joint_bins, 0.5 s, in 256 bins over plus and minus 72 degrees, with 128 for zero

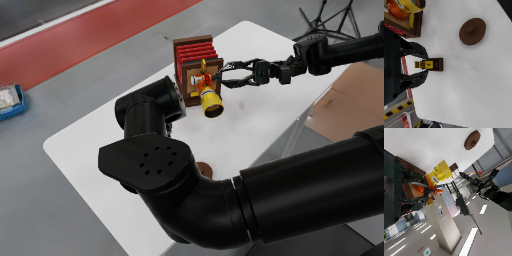R joints -32 -43 60 -76 19 -27 -13, 535 -62 163, 64 77 -8, 41 -25 88, 28. L joints 109 127 97 -87 -86 -48 -21, 541 257 85, 41 -15 -90, 35 94 1, 38. Camera 73 535 789, 45 -44 -77, -70 -71 0

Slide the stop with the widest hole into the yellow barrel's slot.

128 128 128 128 128 128 128 0 127 127 128 126 130 127 127 0
